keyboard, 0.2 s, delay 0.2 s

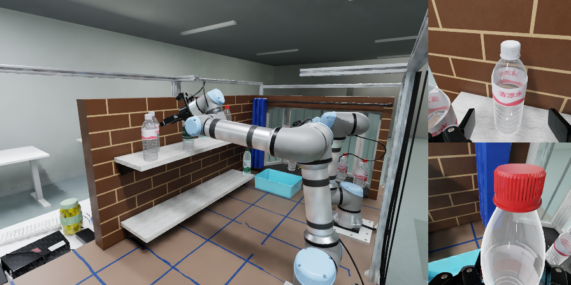R 609 387 1768, -37 58 72, 86 -7 50, 63. L -239 157 1099, -84 42 35, 39 0 92, 88. Camera 774, 0 22 97, 100 0 0

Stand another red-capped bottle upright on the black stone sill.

R> x40
